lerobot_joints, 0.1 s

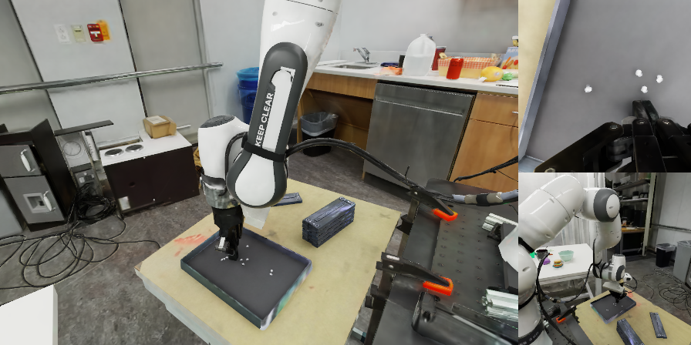R joints 7 52 5 -114 -17 166 7, 541 139 -94, 0 0 -100, -35 94 0, 5. Camera 180 489 398, 54 -70 -47, -81 -59 -4
{"j1.pos": 7.2, "j2.pos": 52.1, "j3.pos": 5.0, "j4.pos": -113.9, "j5.pos": -17.5, "j6.pos": 165.6, "j7.pos": 6.9, "grip.pos": 5}

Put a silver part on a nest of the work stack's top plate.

{"j1.pos": 6.3, "j2.pos": 50.3, "j3.pos": 5.8, "j4.pos": -114.9, "j5.pos": -17.2, "j6.pos": 164.4, "j7.pos": 6.5, "grip.pos": 0}
